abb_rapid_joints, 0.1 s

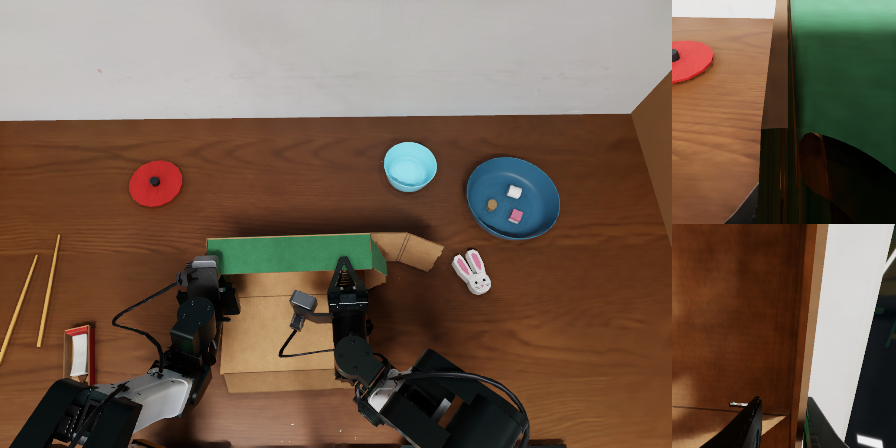R joints 50 104 20 84 47 -91, 332 -62 146, 100 3 -1, 1 3 100, 19. L joints -20 91 14 53 -18 -9, 354 185 81, 93 1 -37, 2 -100 1, 9. Camera 78 -32 896, 41 -2 -91, -2 -100 1
T_ROB_R: MoveAbsJ [49.8,104.2,20.2,84.0,46.5,-91.5], vmax, fine, tool0;
T_ROB_R: g_MoveTo 19.4;
T_ROB_L: MoveAbsJ [-20.0,90.6,14.0,53.5,-18.0,-9.1], vmax, fine, tool0;
T_ROB_L: g_MoveTo 9.0;

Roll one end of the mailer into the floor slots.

T_ROB_R: MoveAbsJ [49.6,103.4,20.2,84.3,46.8,-91.0], vmax, fine, tool0;
T_ROB_R: g_MoveTo 19.6;
T_ROB_L: MoveAbsJ [-20.3,90.8,13.8,53.7,-17.7,-9.1], vmax, fine, tool0;
T_ROB_L: g_MoveTo 0.0;
